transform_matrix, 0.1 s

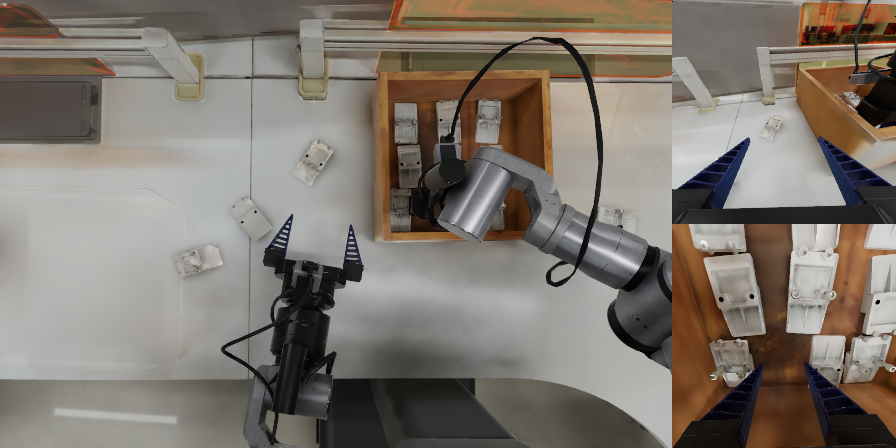R 378 -8 30, 7 0 -100, 1 -100 0, 61. L 342 215 120, 95 -16 -27, -17 -99 0, 103. Camera 303 204 952, 5 -2 -100, 0 -100 2
right matrix: 0.998 0.014 0.069 0.378 0.013 -1.000 0.002 -0.008 0.069 -0.001 -0.998 0.030; gripper: 0.061
left matrix: 0.268 -0.170 0.948 0.342 -0.044 -0.985 -0.164 0.215 0.962 0.003 -0.272 0.120; gripper: 0.103

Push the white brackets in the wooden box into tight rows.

right matrix: 0.998 0.013 0.069 0.378 0.013 -1.000 0.003 -0.010 0.069 -0.002 -0.998 0.030; gripper: 0.085
